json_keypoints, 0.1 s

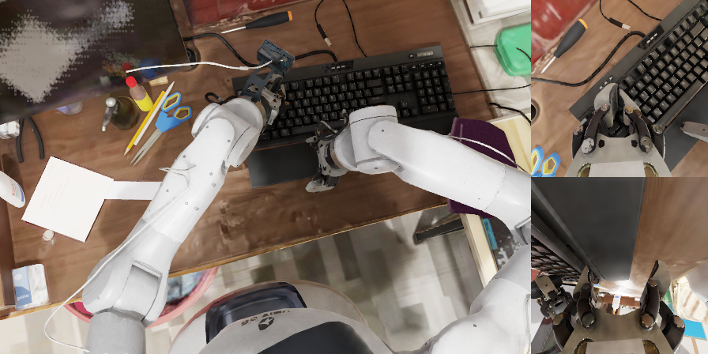R 396 -166 34, 14 30 -94, -99 10 -12, 80. L 569 -138 57, 51 -56 -66, -74 -67 0, 0. Camera 169 -6 1081, 21 -5 -98, -25 -97 0
{"right": {"points": [378.8, -201.3, 147.5, 445.5, -171.1, 40.1, 346.7, -160.7, 28.3]}, "left": {"points": [507.3, -71.3, 135.3, 561.1, -144.8, 56.6, 576.0, -131.4, 56.7]}}

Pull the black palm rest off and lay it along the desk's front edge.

{"right": {"points": [382.9, -238.6, 151.1, 452.1, -209.3, 41.9, 340.2, -197.8, 32.4]}, "left": {"points": [505.6, -67.5, 121.6, 557.5, -138.4, 39.2, 572.2, -124.8, 39.2]}}
